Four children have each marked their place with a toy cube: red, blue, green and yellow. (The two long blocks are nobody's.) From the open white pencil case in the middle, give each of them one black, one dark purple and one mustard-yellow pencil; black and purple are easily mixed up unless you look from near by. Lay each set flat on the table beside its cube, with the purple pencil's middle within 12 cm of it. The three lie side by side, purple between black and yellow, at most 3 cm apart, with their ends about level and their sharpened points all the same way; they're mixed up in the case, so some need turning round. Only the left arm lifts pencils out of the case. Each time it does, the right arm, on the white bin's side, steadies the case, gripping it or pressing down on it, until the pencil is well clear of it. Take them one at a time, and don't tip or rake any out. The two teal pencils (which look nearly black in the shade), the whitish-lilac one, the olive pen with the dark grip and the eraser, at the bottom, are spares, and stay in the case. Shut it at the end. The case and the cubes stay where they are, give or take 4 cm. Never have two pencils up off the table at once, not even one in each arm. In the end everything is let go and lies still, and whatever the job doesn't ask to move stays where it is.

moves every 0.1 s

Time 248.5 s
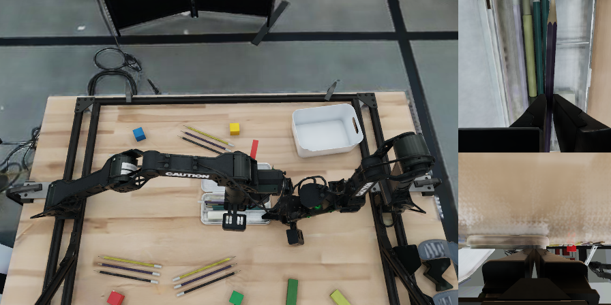C566 R525755308413549490512501401000 L505746316499600501495501400006

R503504500 L499490509500500498495
R503504500 L499490510
R503504501 L499489509500500498495
R503504501 L499489509499500497495
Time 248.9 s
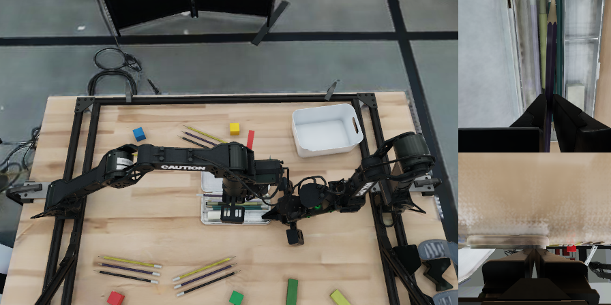C566 R525755308413549490512501401000 L504741320502600501495501400006

R503504500 L498489510
R503504500 L498489510500500498495
R504505500 L499488510500500497495
R504504501 L499489508
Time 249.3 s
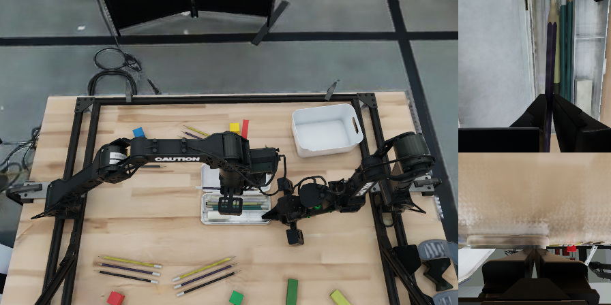C566 R525755308413549490512501401000 L504737324505600500495501400006

R503505501 L499489509500500498495
R503504500 L499489510500499498495
R502503500 L499488510500500497495
R503504500 L499489510
